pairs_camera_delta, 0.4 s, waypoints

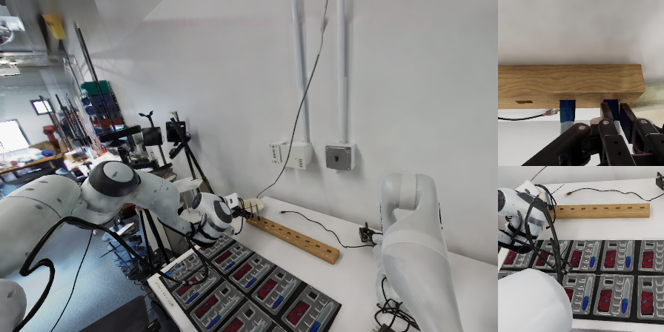R 6 252 1050, 63 33 70, -70 -13 70, 14. Camera 644, -16 -93 -34

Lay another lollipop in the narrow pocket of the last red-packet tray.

position x=-8 y=-40 z=-16 rotation rx=-0.4 ry=-0.1 rz=+0.5 grip=-14
